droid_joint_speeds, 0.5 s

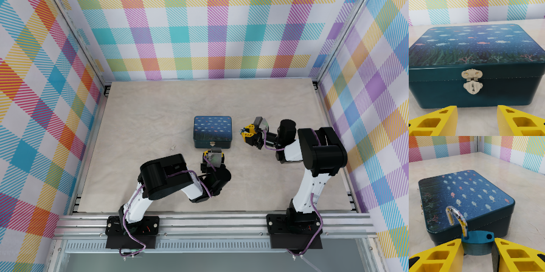R joints 4 110 32 56 -57 -18, 366 -148 96, 46 87 -19, 88 -47 -1, 24. L joints -67 122 43 52 -63 -23, 286 -9 58, 98 -4 -20, -5 -100 -2, 33. Camera -165 9 966, 51 2 -86, -1 -100 -3

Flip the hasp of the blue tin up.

[0.00, 0.00, 0.00, 0.00, 0.00, 0.00, 0.92, 0.00, 0.00, 0.01, 0.01, 0.00, 0.01, 0.65]
